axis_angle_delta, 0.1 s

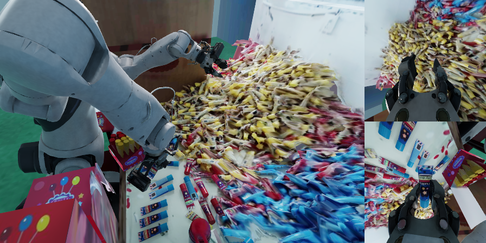R 263 -264 171, 0 29 -96, -65 73 22, 21. L 672 48 366, 78 -39 -49, -63 -49 -60, 41. Camera 213 -747 735, 24 76 -60, 95 -30 0

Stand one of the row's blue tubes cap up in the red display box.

right position: 0.8 2.8 1.3; rotation: 0.45 -0.57 0.69 5.3; gripper: 1.1
left position: 2.2 -2.1 1.7; rotation: 0.60 -0.32 -0.74 5.3; gripper: 4.0
